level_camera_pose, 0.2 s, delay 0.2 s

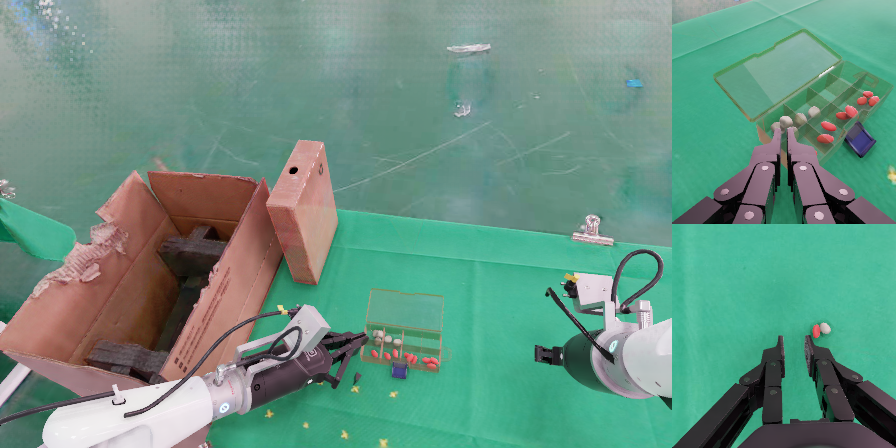R 274 676 268, 8 92 39, 98 0 -22, 20. L -41 685 324, 70 52 50, 58 0 -82, 4. Camera 725, -9 75 66, 99 12 0
R569669317508592539598500478020 L490671331570552550558500418004

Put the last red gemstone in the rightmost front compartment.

R574670317510592538596501472019 L489673330570553549557500418003
